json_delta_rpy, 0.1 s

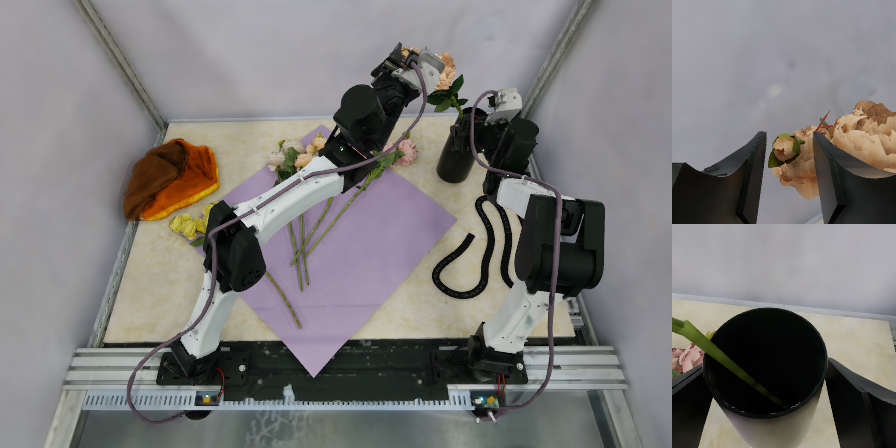R 543 -338 186, 98 15 -10, 15 -99 -2, 82. L 490 -142 427, 79 -46 40, -27 -86 -44, 38. Camera -112 -20 851, 49 3 -87, 0 -100 -3

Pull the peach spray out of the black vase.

{"right": {"position": {"x": 0.0, "y": 0.5, "z": 0.0}, "rotation": {"roll": 0.0, "pitch": 0.0, "yaw": 0.2}, "grip": 0.74}, "left": {"position": {"x": -0.2, "y": -0.5, "z": -0.2}, "rotation": {"roll": -0.2, "pitch": 0.0, "yaw": -0.1}, "grip": 0.00}}
